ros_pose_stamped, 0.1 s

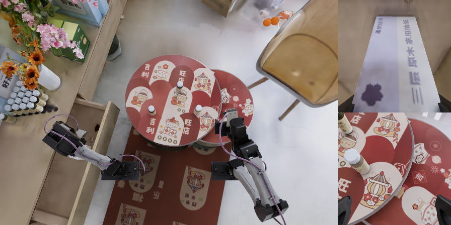R 241 -247 202, 70 12 -71, 17 -99 1, 88. L 125 600 -86, -37 8 -93, -26 -97 2, 55. Camera 6 31 1262, 25 0 -97, 0 -100 0
right_pose: {position: {x: 0.2412, y: -0.2468, z: 0.2018}, orientation: {x: -0.920, y: -0.080, z: -0.382, w: 0.030}}
right_gripper: {position: 0.0882}
left_pose: {position: {x: 0.1246, y: 0.6002, z: -0.0857}, orientation: {x: -0.973, y: 0.130, z: 0.190, w: 0.016}}
left_gripper: {position: 0.0548}

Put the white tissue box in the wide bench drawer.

right_pose: {position: {x: 0.2411, y: -0.2469, z: 0.2016}, orientation: {x: -0.920, y: -0.080, z: -0.381, w: 0.030}}
right_gripper: {position: 0.0896}
left_pose: {position: {x: 0.1211, y: 0.5959, z: -0.0867}, orientation: {x: -0.972, y: 0.131, z: 0.194, w: 0.007}}
left_gripper: {position: 0.0144}
